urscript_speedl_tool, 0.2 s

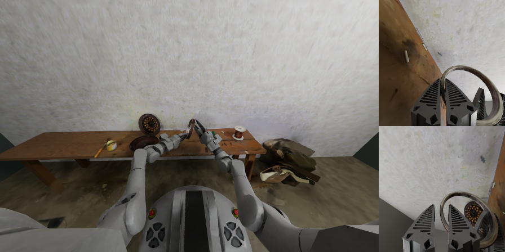R 44 372 679, -51 -40 76, -33 91 25, 45. L -32 502 705, 58 19 79, 31 -95 0, 13. Base. Camera 594, 0 50 86, 100 1 0

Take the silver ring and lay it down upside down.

speedl(in_tool([-0.053, -0.022, 0.069, 0.04, -0.05, 0.01]), a=5) # right
rq_move(164) # right
speedl(in_tool([0.001, 0.001, -0.001, 0.00, 0.00, 0.00]), a=5) # left
rq_move(254) # left
set_base([0.000, 0.000, 0.00])
